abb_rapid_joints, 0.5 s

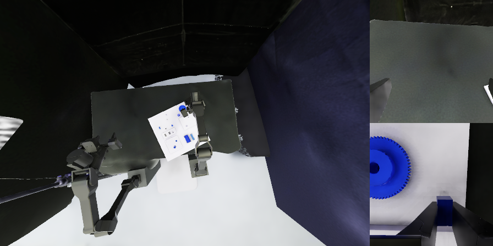R joints -5 126 101 -51 -6 -21, 478 -274 47, 24 8 -97, 30 -96 0, 9. L joints 0 70 74 -44 -1 0, 354 251 290, 78 1 -63, 1 -100 -1, 86. Camera 295 -185 918, 9 -2 -100, -17 -98 0
T_ROB_R: MoveAbsJ [-4.7,126.0,100.8,-51.1,-5.7,-21.2], vmax, fine, tool0;
T_ROB_R: g_MoveTo 9.0;
T_ROB_L: MoveAbsJ [-0.2,70.0,74.4,-43.6,-1.1,-0.4], vmax, fine, tool0;
T_ROB_L: g_MoveTo 86.0;

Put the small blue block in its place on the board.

T_ROB_R: MoveAbsJ [7.6,110.3,81.2,-46.6,-3.0,-8.6], vmax, fine, tool0;
T_ROB_R: g_MoveTo 0.0;
